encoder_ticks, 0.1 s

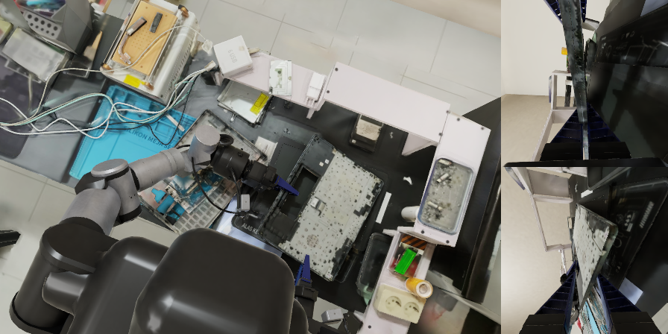R joints 61 -37 35 -123 -46 -33 -40, 124 -196 116, 90 4 -43, -43 -2 -90, 42. L joints -34 21 -50 -55 137 57 -68, 282 -114 83, -13 -98 -15, -17 17 -97, 9. Camera 180 -25 1123, 12 5 -99, 35 -94 0
2747,1625,2442,649,1524,1678,1594,42,1664,2284,1476,1420,3609,2701,1271,9

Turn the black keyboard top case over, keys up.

2750,1619,2450,657,1532,1662,1601,50,1664,2286,1475,1418,3607,2700,1274,0
